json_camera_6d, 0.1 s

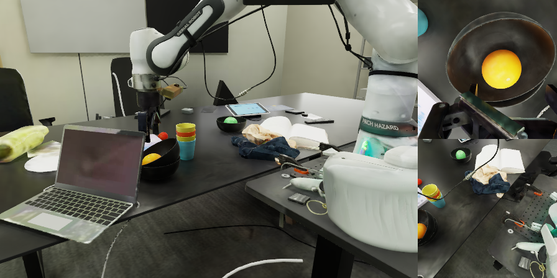R -196 -3 922, 0 95 32, -13 31 -94, 88. Camera 418, 0 -95 -30
{"arm": {"position": [-0.196, -0.003, 0.922], "rotation": [0.992, 0.040, -0.124, -0.130, 0.313, -0.941], "gripper": 0.088}}

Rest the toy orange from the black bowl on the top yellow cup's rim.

{"arm": {"position": [-0.197, 0.009, 0.927], "rotation": [0.993, 0.032, -0.115, -0.119, 0.306, -0.944], "gripper": 0.089}}
